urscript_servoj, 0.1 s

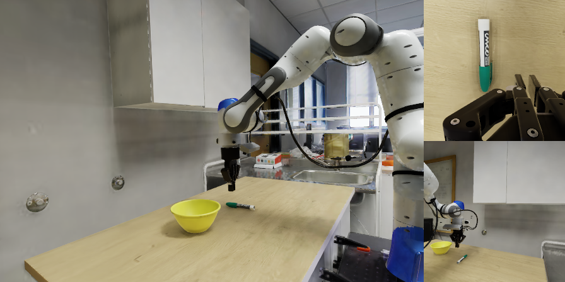R joints -1 11 1 -121 -1 132 -7, 568 1 99, -1 1 -100, -13 99 1, 12. Camera 63 804 340, 59 -80 -5, -80 -59 -4
servoj([-0.0095, 0.1974, 0.0098, -2.1126, -0.0146, 2.3071, -0.1147])
rq_move(219)

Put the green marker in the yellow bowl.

servoj([-0.0401, 0.1779, -0.0074, -2.1219, -0.0106, 2.2971, -0.1665])
rq_move(103)
